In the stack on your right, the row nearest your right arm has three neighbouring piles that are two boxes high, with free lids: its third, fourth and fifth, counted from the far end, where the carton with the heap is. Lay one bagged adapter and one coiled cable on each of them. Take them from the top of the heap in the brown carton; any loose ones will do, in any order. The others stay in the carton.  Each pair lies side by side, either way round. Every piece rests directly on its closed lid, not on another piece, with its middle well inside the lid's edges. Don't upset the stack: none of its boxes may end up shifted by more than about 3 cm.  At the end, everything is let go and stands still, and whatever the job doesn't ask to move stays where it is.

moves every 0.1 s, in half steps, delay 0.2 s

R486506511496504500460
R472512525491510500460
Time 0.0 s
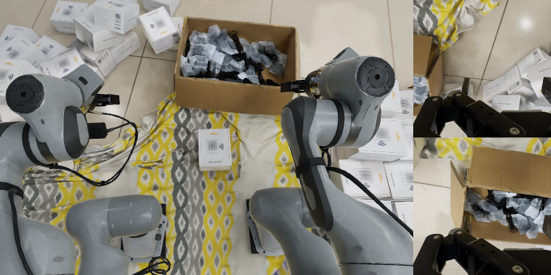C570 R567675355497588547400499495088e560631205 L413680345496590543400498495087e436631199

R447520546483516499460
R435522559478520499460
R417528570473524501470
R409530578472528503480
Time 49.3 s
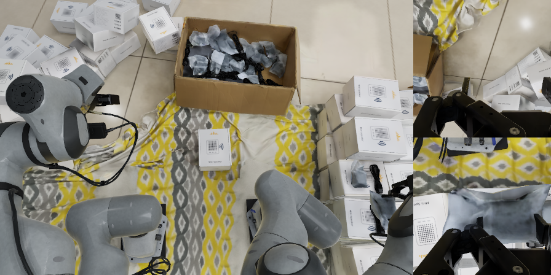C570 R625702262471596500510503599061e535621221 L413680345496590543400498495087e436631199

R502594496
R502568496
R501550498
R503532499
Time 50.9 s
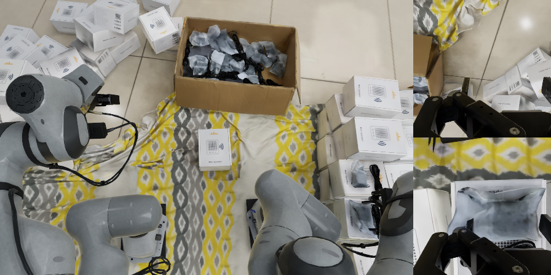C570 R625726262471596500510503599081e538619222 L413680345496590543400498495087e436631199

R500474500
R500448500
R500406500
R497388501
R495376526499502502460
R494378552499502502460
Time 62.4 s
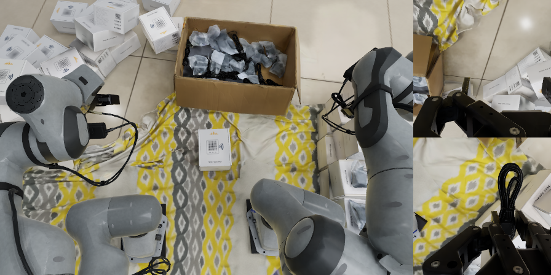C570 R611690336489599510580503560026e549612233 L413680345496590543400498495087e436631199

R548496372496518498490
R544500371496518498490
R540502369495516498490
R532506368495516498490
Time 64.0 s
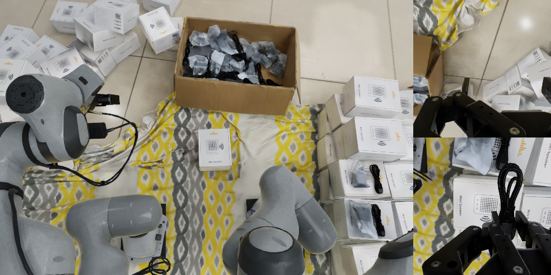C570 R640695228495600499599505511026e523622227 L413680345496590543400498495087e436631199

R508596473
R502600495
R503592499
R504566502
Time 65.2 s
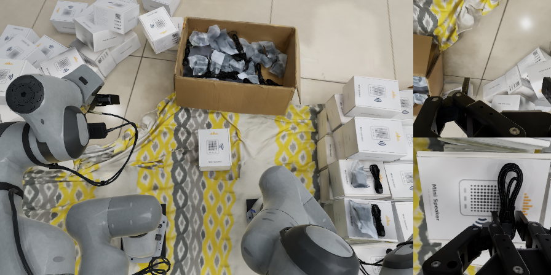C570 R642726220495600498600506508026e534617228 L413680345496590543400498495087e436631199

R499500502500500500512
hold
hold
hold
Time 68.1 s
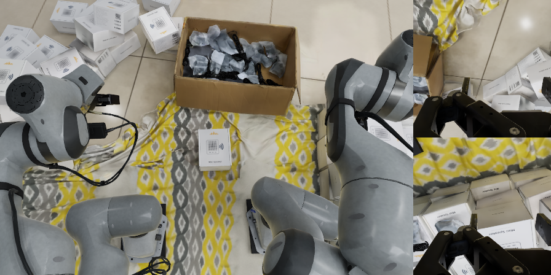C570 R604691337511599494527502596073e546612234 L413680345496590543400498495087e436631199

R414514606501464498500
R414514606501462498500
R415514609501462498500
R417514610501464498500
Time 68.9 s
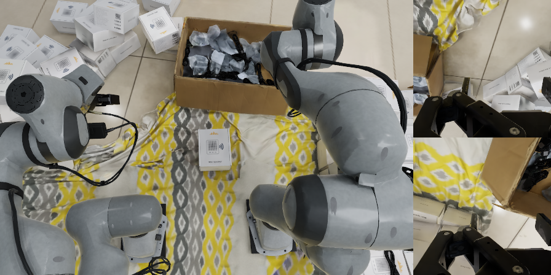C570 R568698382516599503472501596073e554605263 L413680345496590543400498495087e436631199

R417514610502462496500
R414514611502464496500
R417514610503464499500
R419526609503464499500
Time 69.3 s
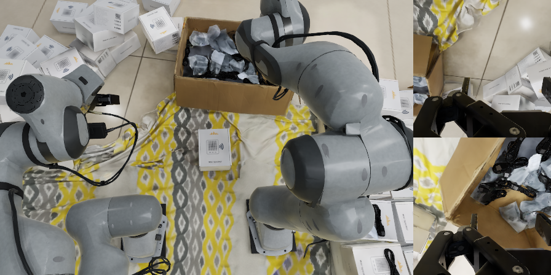C570 R550702404516598509446501584073e554606283 L413680345496590543400498495087e436631199

R421538605503464499500
R436562590502472496500
R448578578501478498500
R476596549503486499500
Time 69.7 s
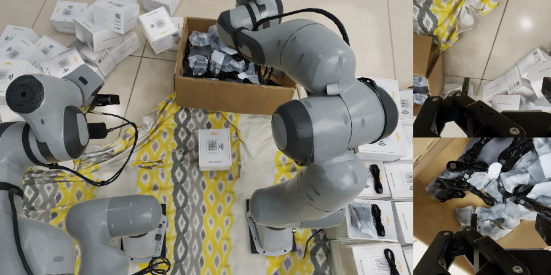C570 R533711424514598514427501569073e553613302 L413680345496590543400498495087e436631199

R491606531502494501500
R503604512
R502596510
R505568509
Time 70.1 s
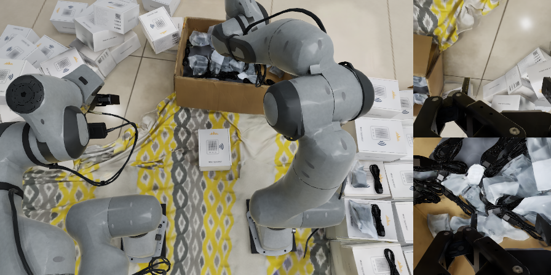C570 R530733431513598515423500564073e552621315 L413680345496590543400498495087e436631199

R504548506
R502516505
hold
R501494503
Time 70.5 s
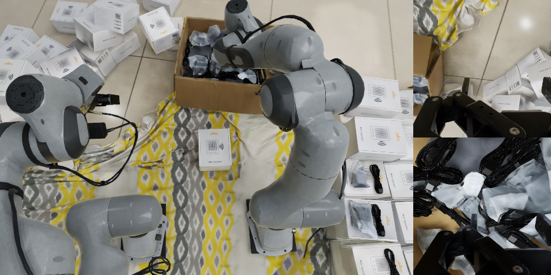C570 R531744431513598515423500564073e552625320 L413680345496590543400498495087e436631199

R501496503
hold
hold
hold
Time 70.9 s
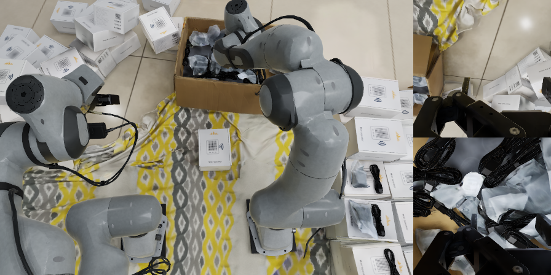C570 R531744432513598516423500564073e552625321 L413680345496590543400498495087e436631199

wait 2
R502526505
R504552511
R504566515
R506556516
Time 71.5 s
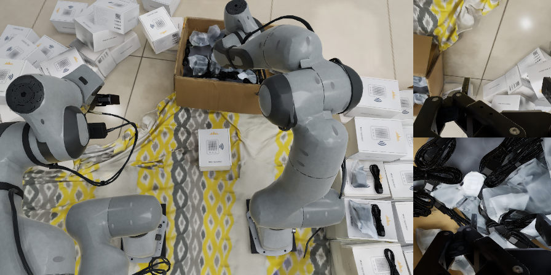C570 R531748432514598515423501564073e551627322 L413680345496590543400498495087e436631199

R504532511
R501526507
R499522506
R501520507
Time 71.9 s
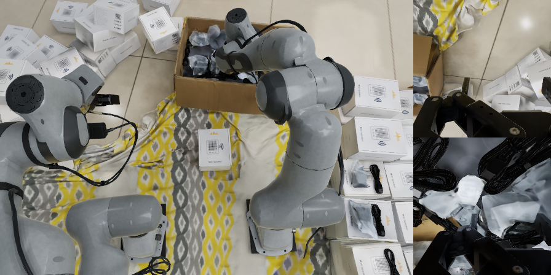C570 R532757434513598515423501564073e551632327 L413680345496590543400498495087e436631199

R501514507
R500512504
R500508504
R501506503
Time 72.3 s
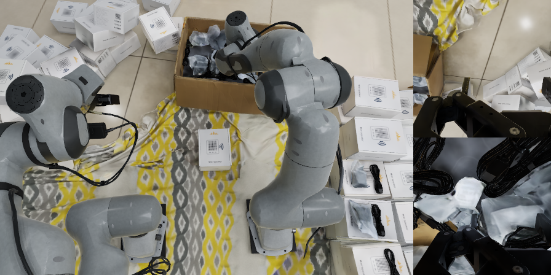C570 R533760434513598515423501564073e551633328 L413680345496590543400498495087e436631199

R499502502502498501460
R499502502502498501460
R499502502500500500460
R500502500500500500460
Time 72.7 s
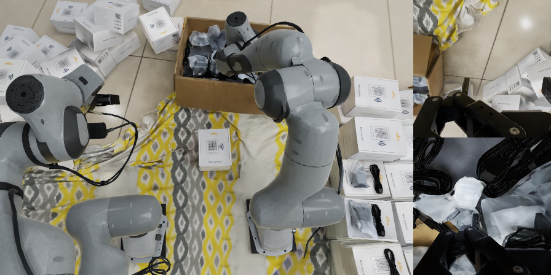C570 R533760435513598516423500563061e551634328 L413680345496590543400498495087e436631199

R501502498500500500460
R501502498500500500460
R499490497500500500460
R498480495
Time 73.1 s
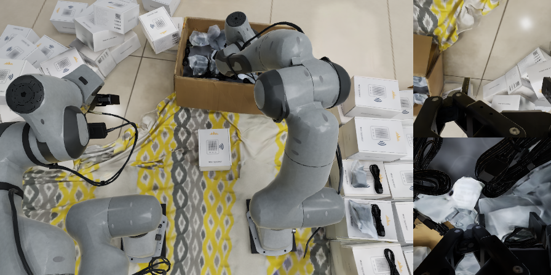C570 R533760435513598516423500564057e551633328 L413680345496590543400498495087e436631199

R496460494
R492448494
R491430491
R490420489
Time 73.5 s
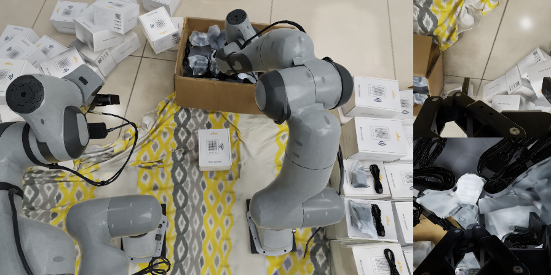C570 R533754434514598516423500564057e551630325 L413680345496590543400498495087e436631199

R493406486
R494404484
R498418486
R498432486
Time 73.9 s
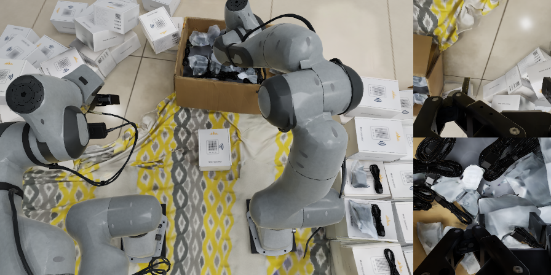C570 R532736432514598516423500564057e551623318 L413680345496590543400498495087e436631199

R495466491
R495488496
R496502500
R497500503
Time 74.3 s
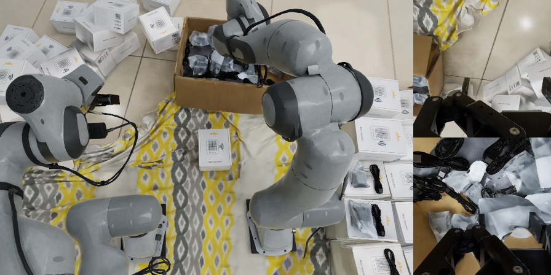C570 R532727430514598516423501564057e551619313 L413680345496590543400498495087e436631199

R497496503
R497498501
hold
hold
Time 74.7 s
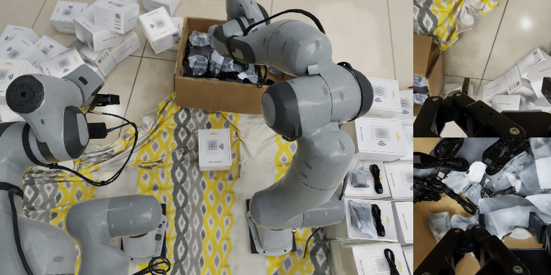C570 R532728431514598516423500564057e552619312 L413680345496590543400498495087e436631199

R499466493499502502490
R499430487497506503490
R515392461495510507490
R527386444494512508490
R553408419493514510490
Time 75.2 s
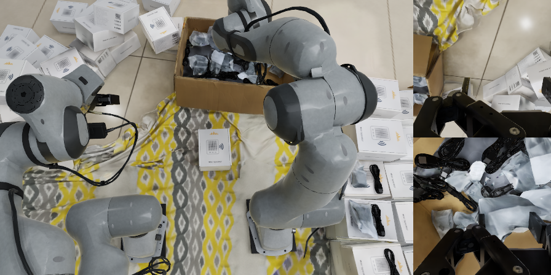C570 R532718429512598515425499566057e552617308 L413680345496590543400498495087e436631199

R566428405493514510490
R580458393494512508490
R583472390496512509490
R584486388496512509490
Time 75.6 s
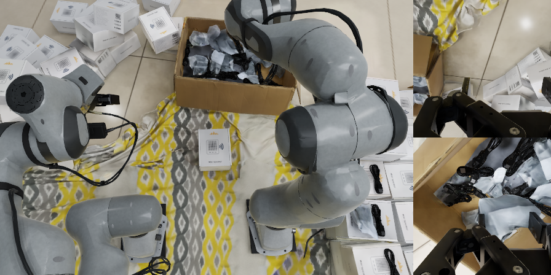C570 R545698410506599509433498574057e555608288 L413680345496590543400498495087e436631199

R588488390498512510490
R588490390498512510490
R586490389498512510490
R586488389497512507490
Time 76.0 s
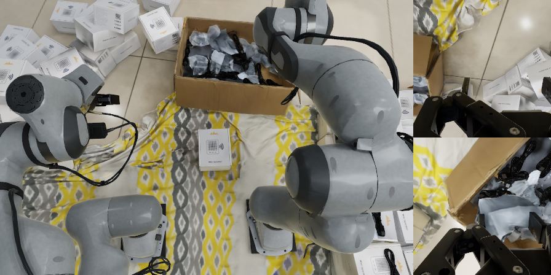C570 R564696387500600506440495580057e556605267 L413680345496590543400498495087e436631199

R587488392497512507490
R587488392498512510490
R590490391498512510490
R588488390499510508490
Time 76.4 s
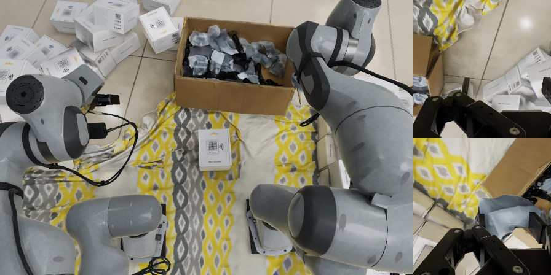C570 R582693365494600504449494586057e555606248 L413680345496590543400498495087e436631199

R585488391499510508490
R585490391499512508490
R588490390498512510490
R579492386498512510490
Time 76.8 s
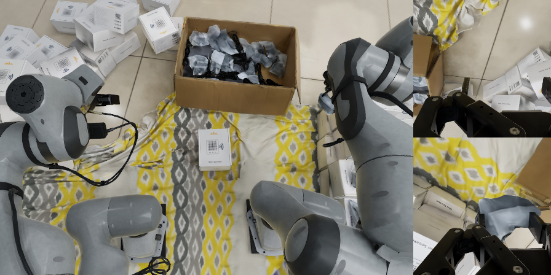C570 R600690343488599504457492590057e552610235 L413680345496590543400498495087e436631199

R574492382498512510490
R562494374499512508490
R553498370499512508490
R539502366499512508490
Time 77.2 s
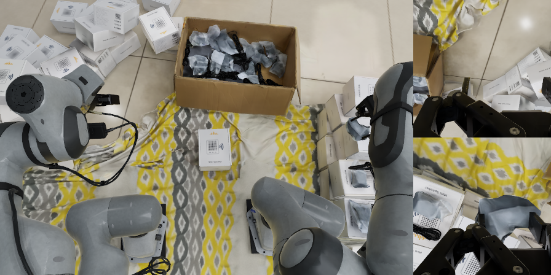C570 R616688318481598504466490594057e547614228 L413680345496590543400498495087e436631199

R533506366500512509490
R521508363500512509490
R513510361500512511490
R509510362498512510490
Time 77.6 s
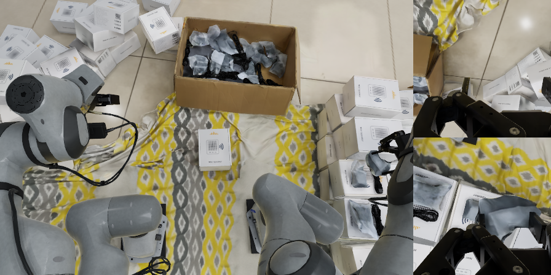C570 R623689290475597506476488596057e539619222 L413680345496590543400498495087e436631199

R510510362500512509490
R511510361500512509490
R509510360500512509490
R510512362500512509490
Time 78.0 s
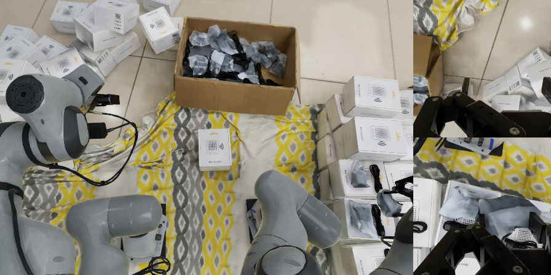C570 R625691261469595509487487598057e533623219 L413680345496590543400498495087e436631199

R512512363500512509490
R512530374500510509490
R511546387500508509490
R508578427499506506490
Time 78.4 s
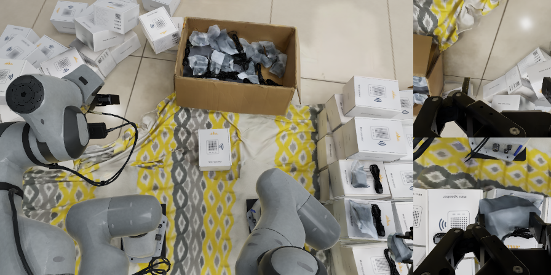C570 R626694233465593512497486599057e532624219 L413680345496590543400498495087e436631199

R508596458
R505604489
R502602496
R503576499
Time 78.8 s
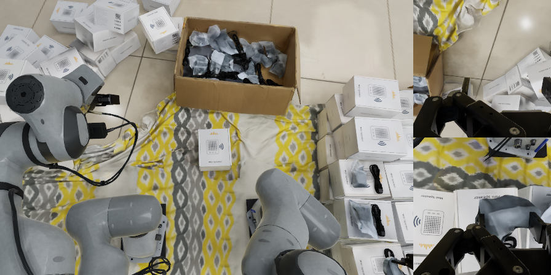C570 R627708223463592514500485599057e535623218 L413680345496590543400498495087e436631199

R503554499
R503534499
R503530499
R502518501
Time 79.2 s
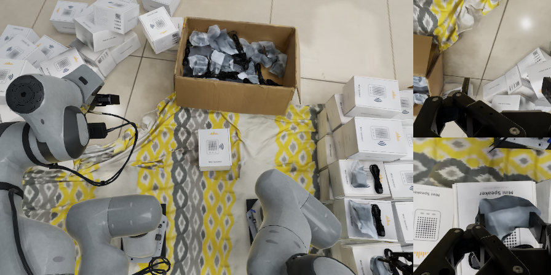C570 R627723222463592513500485599057e538623217 L413680345496590543400498495087e436631199

R502508501
R500502500499500502520
R500502500499500502520
R500502500499500502520
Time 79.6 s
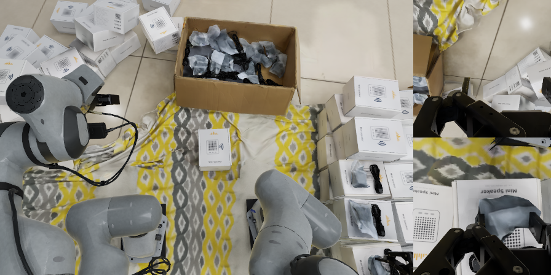C570 R627725223463592513500485599057e539623217 L413680345496590543400498495087e436631199

R500502500502500501513
hold
hold
hold
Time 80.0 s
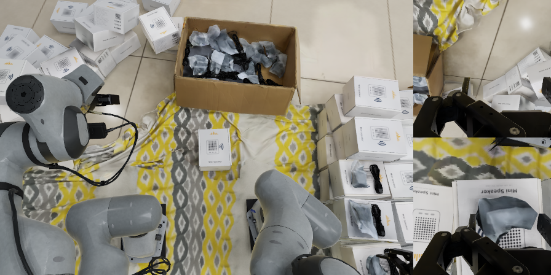C570 R627725222462592514500485599077e540623217 L413680345496590543400498495087e436631199

hold
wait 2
R500474500
R500448500
R500408500498500499511
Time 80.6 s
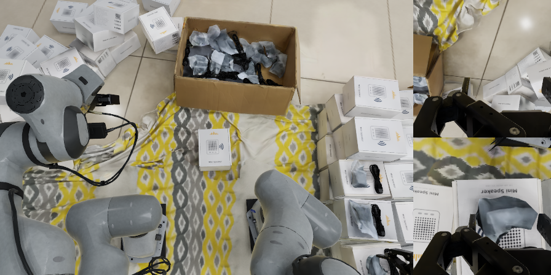C570 R628724223462592514500485599077e539623217 L413680345496590543400498495087e436631199

R497394501500500500511
R497392501500500500509
R498400499
R497426501
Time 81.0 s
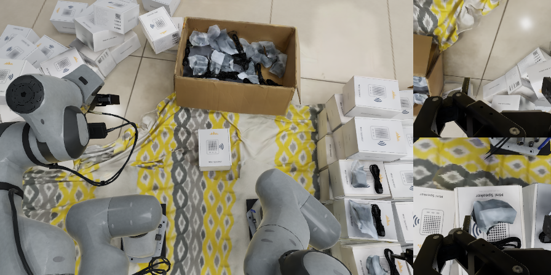C570 R628704222463592514500485599088e536622219 L413680345496590543400498495087e436631199

R497446501
R498478499
R500494500
hold
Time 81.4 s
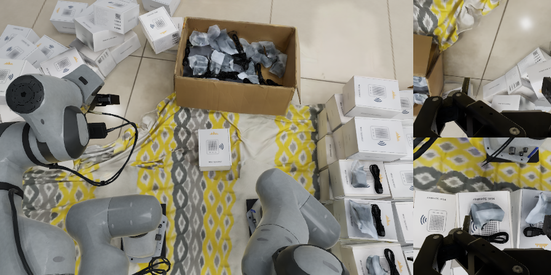C570 R627692222463592514500485599088e535622220 L413680345496590543400498495087e436631199

hold
hold
hold
hold
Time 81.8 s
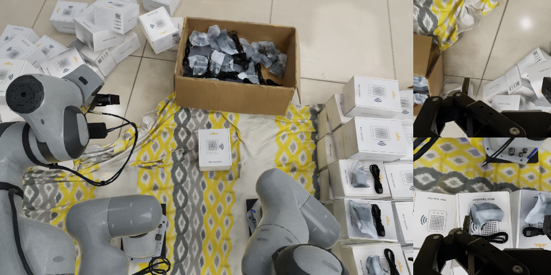C570 R627692222462592514500485599088e535622220 L413680345496590543400498495087e436631199

hold
hold
hold
hold
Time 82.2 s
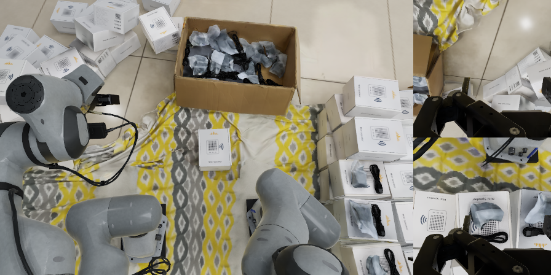C570 R627693222463592514500485599088e535622220 L413680345496590543400498495087e436631199

hold
hold
hold
hold
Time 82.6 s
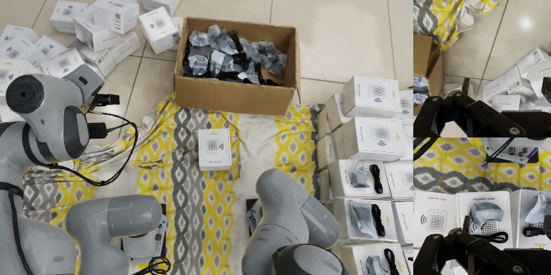C570 R627693222463592514500485599088e535621220 L413680345496590543400498495087e436631199

done
